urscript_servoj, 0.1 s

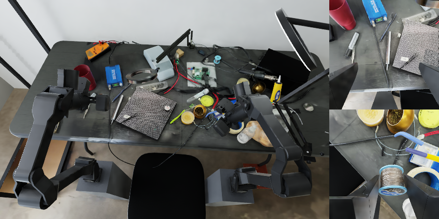R joints 10 77 62 -63 -11 -37, 251 -253 142, 18 22 -96, 75 -66 -2, 32. L joints -4 60 73 -67 -1 -1, 253 315 264, 58 -2 -82, -5 -100 -1, 86. Camera -122 -6 880, 50 3 -87, 7 -100 0
servoj([0.1697, 1.3376, 1.0867, -1.1039, -0.1909, -0.6475]) # right
rq_move(161) # right
servoj([-0.0715, 1.0521, 1.2726, -1.1772, -0.0154, -0.0118]) # left
rq_move(0) # left

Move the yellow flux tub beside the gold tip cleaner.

rq_move(181) # right
servoj([0.0973, 0.9535, 1.2356, -1.2302, -0.0100, -0.0045]) # left
rq_move(1) # left
